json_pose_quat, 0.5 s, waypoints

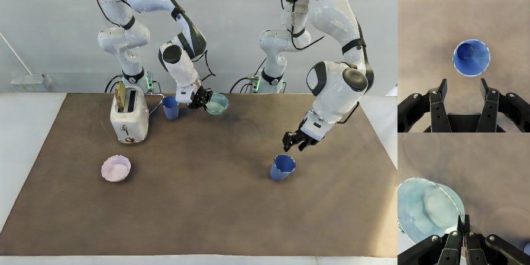R 362 0 122, -15 36 -92, 39 -84 -39, 4. L 606 328 167, 1 -12 -99, 12 -99 12, 58. Camera 1047 -36 891, -58 1 -82, 0 100 1
{"right": {"position": [0.362, 0.000, 0.122], "rotation": [0.194, -0.957, -0.211, 0.035], "gripper": 0.004}, "left": {"position": [0.606, 0.328, 0.167], "rotation": [0.062, 0.996, 0.059, 0.002], "gripper": 0.058}}

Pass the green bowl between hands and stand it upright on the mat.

{"right": {"position": [0.395, 0.027, 0.143], "rotation": [0.184, -0.960, -0.206, 0.041], "gripper": 0.000}, "left": {"position": [0.524, 0.273, 0.184], "rotation": [0.111, 0.988, 0.106, 0.017]}}
